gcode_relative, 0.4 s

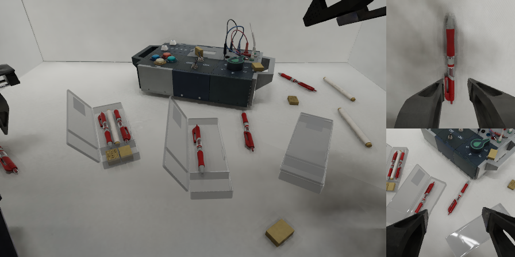R 211 -163 255, 60 41 -69, 49 -87 -9, 68. L 235 379 64, 2 0 -100, 74 -68 1, 27. Camera -104 13 312, 81 0 -59, -1 -100 0

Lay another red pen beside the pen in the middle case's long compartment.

T2 G91 G1 X0.2 Y1.7 Z-11.3 A0.2 B0.0 C0.9 S27.8
